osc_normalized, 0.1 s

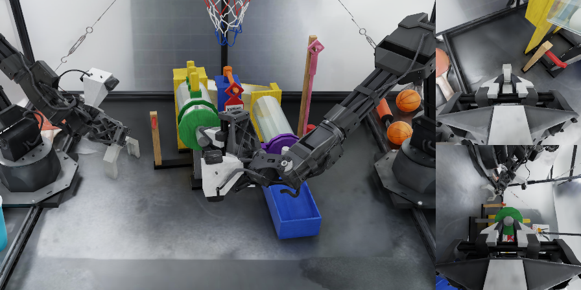R -110 43 222, 71 68 -17, 20 4 98, 22. L 69 261 102, 63 -32 -71, -47 -88 -1, 16. Camera -830 7 729, 81 1 -59, 1 -100 0

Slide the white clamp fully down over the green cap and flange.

[0.000, 0.000, -0.002, 0.000, 0.000, 0.000, 0.62, 0.000, 0.000, 0.000, 0.000, 0.000, 0.000, 1.00]
